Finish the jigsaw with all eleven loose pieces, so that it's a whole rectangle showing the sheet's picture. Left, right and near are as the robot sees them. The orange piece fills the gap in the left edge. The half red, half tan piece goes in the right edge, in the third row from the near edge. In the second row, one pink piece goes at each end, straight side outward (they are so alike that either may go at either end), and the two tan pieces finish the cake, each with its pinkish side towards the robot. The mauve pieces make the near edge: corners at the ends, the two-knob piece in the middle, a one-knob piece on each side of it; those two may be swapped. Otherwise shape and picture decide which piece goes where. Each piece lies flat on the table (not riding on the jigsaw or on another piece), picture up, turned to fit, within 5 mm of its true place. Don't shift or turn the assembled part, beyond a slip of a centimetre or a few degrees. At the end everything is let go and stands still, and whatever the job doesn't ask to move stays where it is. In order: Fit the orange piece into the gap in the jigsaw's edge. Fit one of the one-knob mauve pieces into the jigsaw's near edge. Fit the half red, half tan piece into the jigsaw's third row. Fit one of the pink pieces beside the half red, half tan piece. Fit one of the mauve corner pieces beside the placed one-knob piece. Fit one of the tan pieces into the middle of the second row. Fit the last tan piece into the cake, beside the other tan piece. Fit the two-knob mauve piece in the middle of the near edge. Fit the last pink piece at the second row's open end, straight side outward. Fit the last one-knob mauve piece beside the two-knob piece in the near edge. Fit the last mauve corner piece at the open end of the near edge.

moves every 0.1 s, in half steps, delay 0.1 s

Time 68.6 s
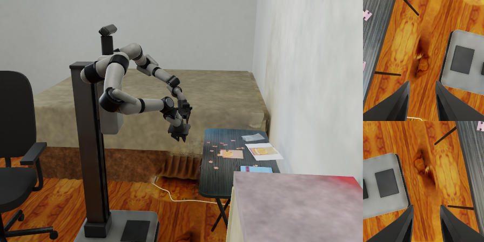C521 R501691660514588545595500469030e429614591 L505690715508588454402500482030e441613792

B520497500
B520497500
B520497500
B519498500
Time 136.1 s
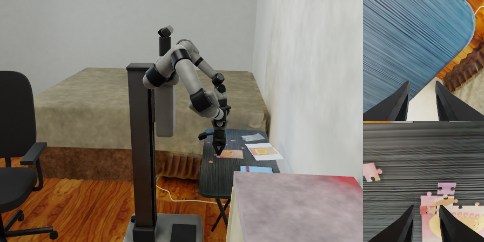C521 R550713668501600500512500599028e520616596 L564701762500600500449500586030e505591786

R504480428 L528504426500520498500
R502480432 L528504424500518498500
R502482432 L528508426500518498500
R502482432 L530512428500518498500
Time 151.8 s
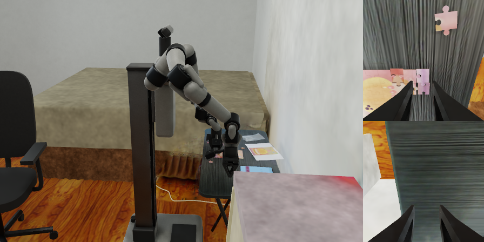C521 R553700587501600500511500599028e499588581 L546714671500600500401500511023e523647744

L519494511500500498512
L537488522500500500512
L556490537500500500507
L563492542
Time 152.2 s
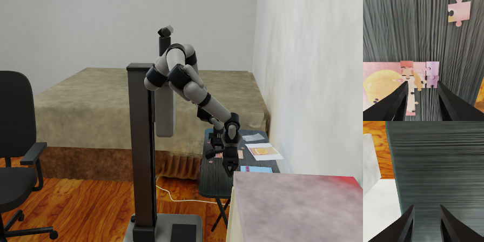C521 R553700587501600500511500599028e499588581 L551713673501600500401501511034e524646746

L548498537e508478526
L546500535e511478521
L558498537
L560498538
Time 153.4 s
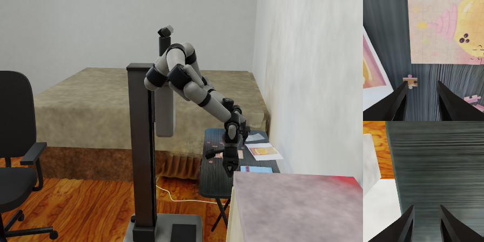C521 R553700587501600500511500599028e499588581 L582711694501600500401501511034e527638756

L521502513500504500500
L525500517
L515500511
L508504506
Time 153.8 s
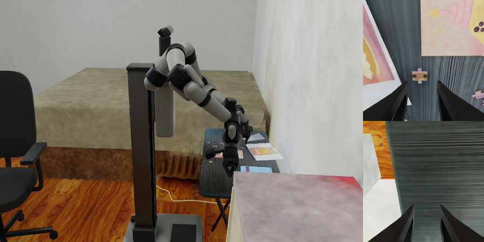C521 R553700587501600500511500599028e499588581 L586711696501600500401501512034e528637756

L502510500
L502514500
L502516496
L500516496
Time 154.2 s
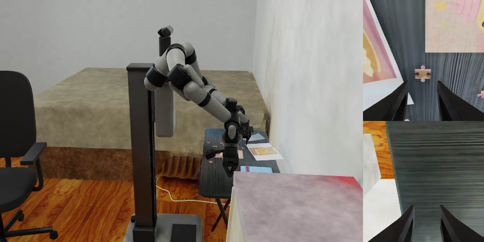C521 R553700587501600500511500599028e499588581 L587713697501600501401501512034e528637756

L500514496
L502508496
L502504496
L502500496
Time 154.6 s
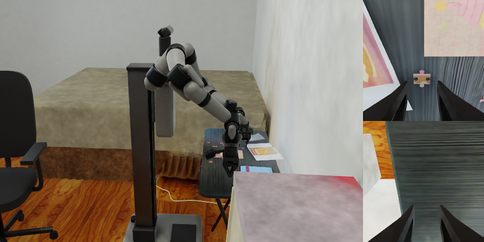C521 R553700587501600500511500599028e499588581 L586715697501600501401501512034e527638755

L502500496
L502500496
hold
hold
hold
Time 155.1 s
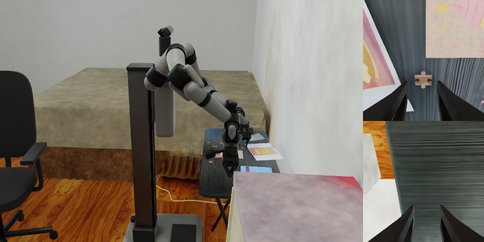C521 R553700587501600500511500599028e499588581 L587715697501600500401501512034e527639755

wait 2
L500506502
L500510504
L498512504
L500510502
L500506500
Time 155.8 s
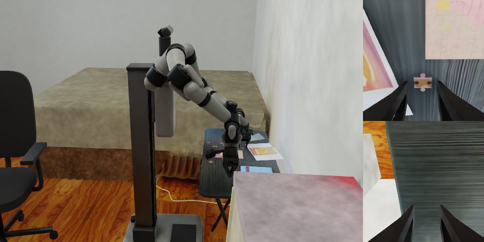C521 R553700587501600500511500599028e499588581 L587717697501600500401501512034e527639755

L500504498
hold
L500502500
hold
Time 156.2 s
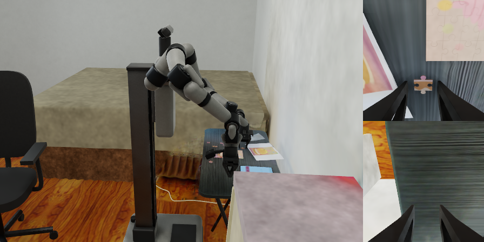C521 R553700587501600500511500599028e499588581 L587718697501600500401501512034e527640754

L500504500
L500504500500500500493
L500504500500500500493
L500502500500500500479
L498500500500500500484
L498498502500500498492
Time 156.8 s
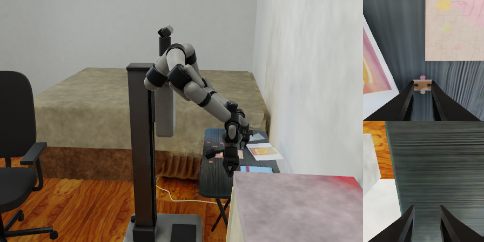C521 R553700588501600500511500599028e499588581 L587718697500600500401500512019e527640754

L496498502500500500493
L496500504502500500493
L496500504502500500493
L498494504
L496488504
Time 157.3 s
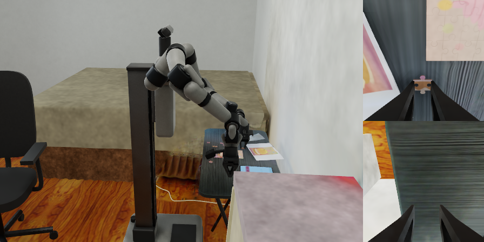C521 R553700588501600500511500599028e499588581 L587718697501600499401501512019e527639755

L496478502
L498468502
L500476504
L498490504
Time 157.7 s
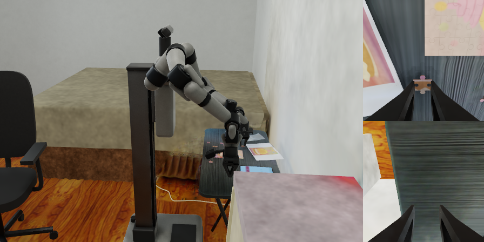C521 R553700588501600500511500599028e499588581 L587714697502600499401502512018e527638756

L494500504
L494500502
L494500502
L494500502
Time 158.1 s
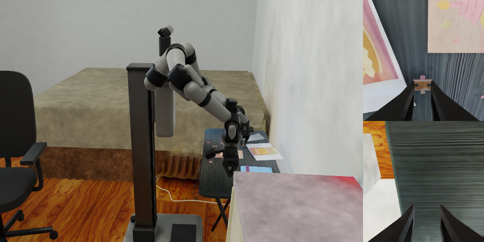C521 R553700588501600500511500599028e499588581 L587713697502600500401502512018e527637756

L496500502
hold
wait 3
L479494491500518500490
L461488480500534500490
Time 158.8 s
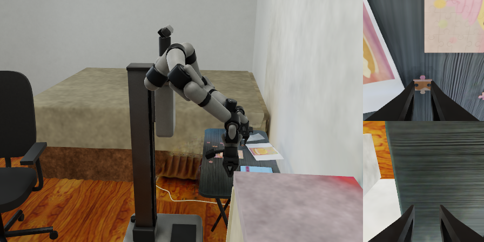C521 R553700588501600500511500599028e499588581 L586713697501600500401501513018e527637757

L446488473500540500504
L444488473500534498490
L451488477500528498493
L450492475500528498494
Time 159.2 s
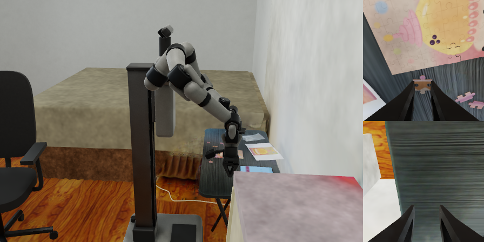C521 R553700588501600500511500599028e499588581 L574712692499600499407500536018e526634760

L450494473502532496493
L450496473502530498490
L452496473500528498490
L460494474500528496504
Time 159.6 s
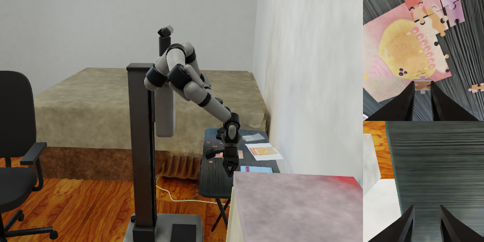C521 R553700588501600500511500599028e499588581 L562712687499600500415499553018e525633761

L458496474500526498500
L477496483500518496490
L485494485498522496490
L485494483498526496504
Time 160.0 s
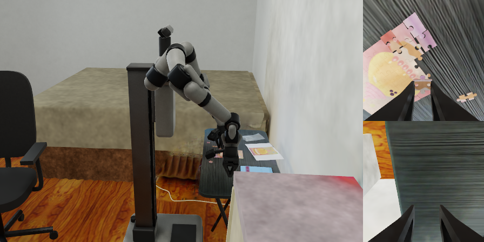C521 R553700588501600500511500599028e499588581 L554712683499600501424499565018e525632761

L485494485500526496500
L493496490500518496490
L502496494498542498490
L506496496498568498504
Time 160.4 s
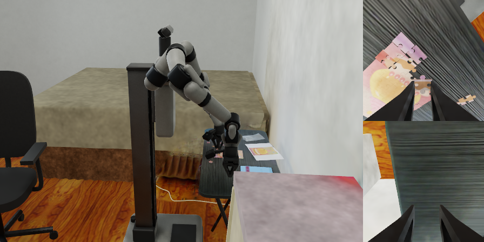C521 R553700588501600500511500599028e499588581 L550712681499600500437499578018e526630762

L512496501500576496500
L510498503500574498490
L506498500500576498490
L506496496498576498504
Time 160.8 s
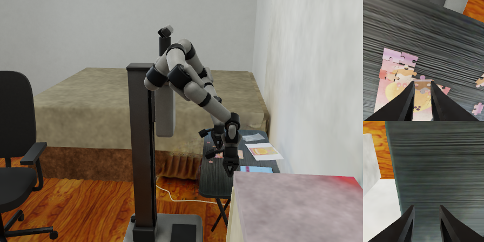C521 R553700588501600500511500599028e499588581 L550712681499600501485499599018e530623762

L508498494498546498500
L510500495500514498490
L506508496
L502512496498504498504
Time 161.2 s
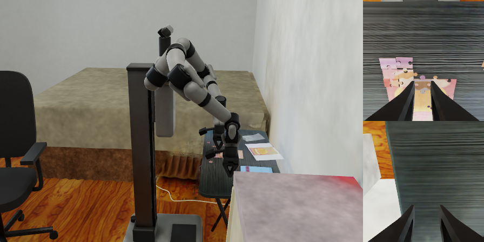C521 R553700588501600500511500599028e499588581 L551712681500600501510499600018e533621759

L500516496498504498490
L498516496498502500493
L498510496498502500494
L500502494498504500493
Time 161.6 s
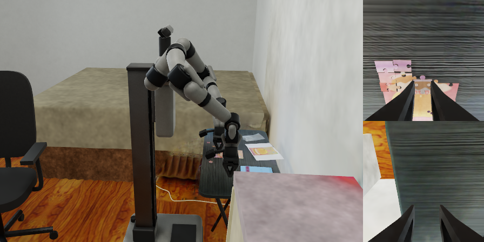C521 R553700588501600500511500599028e499588581 L551714681500600500510500600018e533622759

L502500496
L502500496
L502498496
L502498496
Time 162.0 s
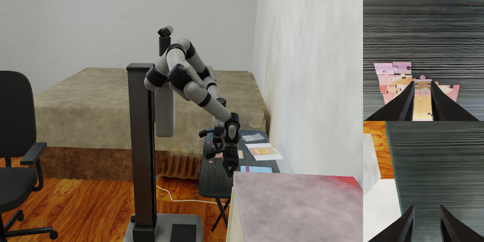C521 R553700588501600500511500599028e499588581 L551715681500600500510500599018e533622759

L502498496
L502498498
hold
hold
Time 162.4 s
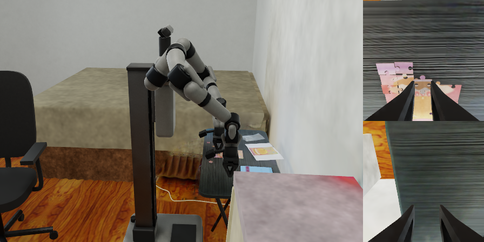C521 R553700588501600500511500599028e499588581 L551715680500600500512500599018e533622758

hold
L502502500500500500508
L504504500
L502506500
L502506498
L502504498
